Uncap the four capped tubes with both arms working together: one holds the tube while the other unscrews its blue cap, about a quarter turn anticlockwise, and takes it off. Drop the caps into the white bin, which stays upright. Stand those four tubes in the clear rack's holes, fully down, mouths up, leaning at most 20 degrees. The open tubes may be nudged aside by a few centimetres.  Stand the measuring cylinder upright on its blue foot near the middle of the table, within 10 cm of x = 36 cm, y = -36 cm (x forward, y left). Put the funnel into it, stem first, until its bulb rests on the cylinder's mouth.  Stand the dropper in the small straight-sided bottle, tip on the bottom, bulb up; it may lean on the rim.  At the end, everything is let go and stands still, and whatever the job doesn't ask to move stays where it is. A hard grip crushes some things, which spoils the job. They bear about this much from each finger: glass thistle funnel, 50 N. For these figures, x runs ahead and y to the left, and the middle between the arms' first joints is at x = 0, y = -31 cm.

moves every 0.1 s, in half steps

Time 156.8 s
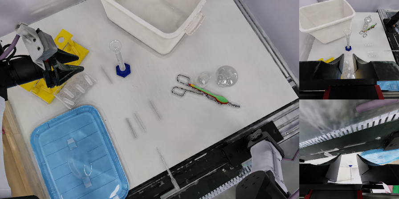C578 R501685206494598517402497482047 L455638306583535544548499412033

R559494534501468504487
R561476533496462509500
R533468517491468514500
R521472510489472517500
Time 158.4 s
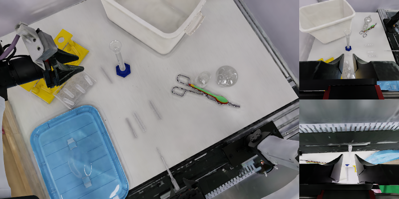C578 R523682219487598513412495453040 L455638306583535544548499412033

R495494495495498507500
R492496494495498507500
R493496495495500507500
R493496495495500505500
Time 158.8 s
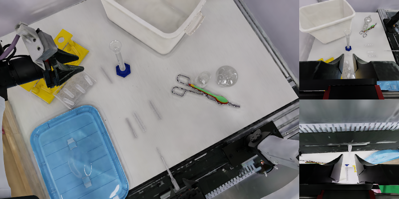C578 R523682219486598513413493452040 L455638306583535544548499412033

R495496497497500505500
R495496497
hold
hold
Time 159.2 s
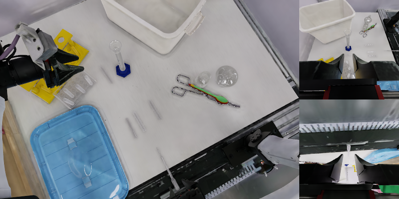C578 R522682218484598511413491452040 L455638306583535544548499412033

hold
hold
R500512500503500497490
R498520498505500495490
R498526498506500492492
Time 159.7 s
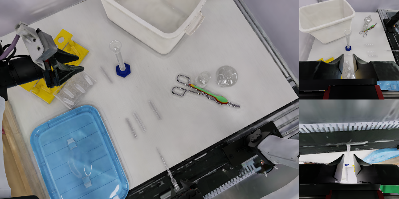C578 R522682218484598512413492452031 L455638306583535544548499412033

R498528498506500490500
R498526498506500492500
R495520495505500493500
R494516493505500495500
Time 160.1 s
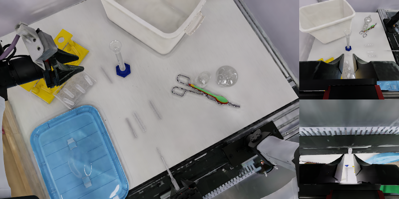C578 R522686219488598515413496452031 L455638306583535544548499412033

R492518494505500493500
R492518492505500495500
R490514490
R490508492
